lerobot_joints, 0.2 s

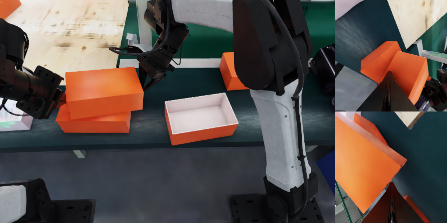R joints 31 127 104 -67 -37 -16, 316 47 82, -31 51 -80, 63 -52 -57, 0. L joints 4 63 42 -43 12 -58, 257 240 109, 44 -19 -88, 74 -48 48, 0. Camera -90 0 552, 57 -4 -82, -4 -100 2
{"right_j1.pos": 31.0, "right_j2.pos": 127.2, "right_j3.pos": 104.3, "right_j4.pos": -67.1, "right_j5.pos": -36.5, "right_j6.pos": -15.6, "right_grip.pos": 0, "left_j1.pos": 3.6, "left_j2.pos": 63.0, "left_j3.pos": 41.8, "left_j4.pos": -42.6, "left_j5.pos": 12.3, "left_j6.pos": -57.7, "left_grip.pos": 0}

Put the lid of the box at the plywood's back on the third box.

{"right_j1.pos": 27.8, "right_j2.pos": 122.3, "right_j3.pos": 100.4, "right_j4.pos": -62.3, "right_j5.pos": -38.0, "right_j6.pos": -15.7, "right_grip.pos": 0, "left_j1.pos": 10.1, "left_j2.pos": 60.2, "left_j3.pos": 38.6, "left_j4.pos": -51.4, "left_j5.pos": 13.4, "left_j6.pos": -56.2, "left_grip.pos": 0}
